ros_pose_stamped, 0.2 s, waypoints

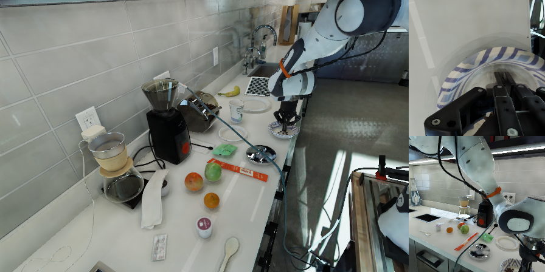R 408 -445 15, 0 0 -100, -99 17 0, 8. Camera 303 535 593, 43 -72 -54, -88 -47 -7
pose: {position: {x: 0.4077, y: -0.4449, z: 0.0150}, orientation: {x: -0.644, y: 0.765, z: 0.000, w: 0.002}}
gripper: {position: 0.0078}

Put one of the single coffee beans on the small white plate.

pose: {position: {x: 0.4176, y: -0.4405, z: 0.0610}, orientation: {x: -0.641, y: 0.768, z: -0.002, w: 0.000}}
gripper: {position: 0.0000}
